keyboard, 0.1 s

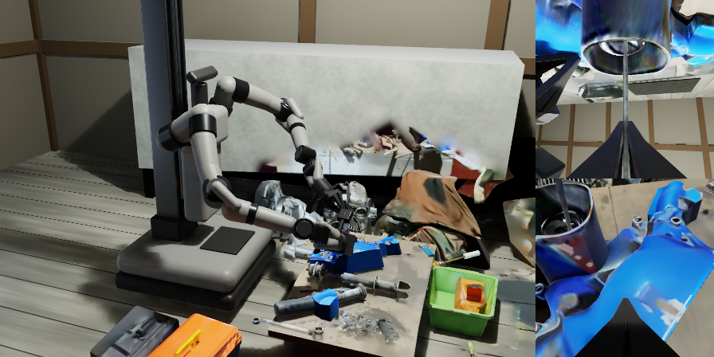R 263 798 1524, 43 55 72, 86 -1 -50, 0. L 258 711 1612, 62 64 -45, 59 -1 80, 4. Base. Camera 882, 0 34 94, 100 0 0

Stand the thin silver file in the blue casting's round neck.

L> f2 x4
